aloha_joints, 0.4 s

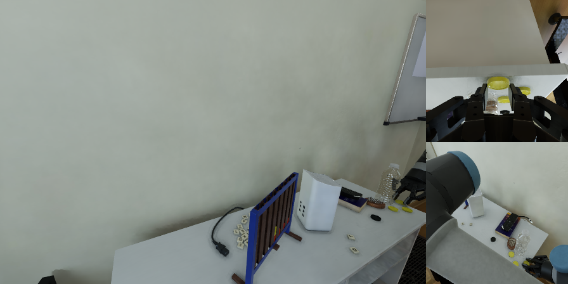R joints -248 -16 44 -75 -74 16, 438 -541 24, 0 71 -71, -100 0 0, 29. Camera 111 525 503, 90 -34 -28, -36 -93 0
[-4.323, -0.287, 0.767, -1.302, -1.295, 0.284, 0.34]

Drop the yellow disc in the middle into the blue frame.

[-4.360, -0.523, 0.982, -1.354, -1.329, 0.185, 0.00]
